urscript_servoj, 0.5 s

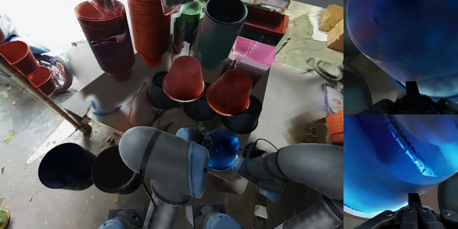R joints -126 -123 -140 12 121 -107, 363 -464 147, 53 25 -81, 83 -32 45, 0. L joints -113 -130 -124 12 66 87, 447 -249 147, 24 -54 -81, -83 31 -46, 0. Camera 126 -4 1070, 47 -4 -88, -4 -100 2
servoj([-2.2065, -2.1479, -2.4459, 0.2117, 2.1120, -1.8700]) # right
rq_move(255) # right
servoj([-1.9749, -2.2669, -2.1568, 0.2041, 1.1483, 1.5135]) # left
rq_move(254) # left

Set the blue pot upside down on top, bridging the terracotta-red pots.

servoj([-2.1940, -2.1339, -2.4518, 0.2078, 2.1076, -1.8571]) # right
servoj([-1.9839, -2.2576, -2.1536, 0.1938, 1.1533, 1.5044]) # left
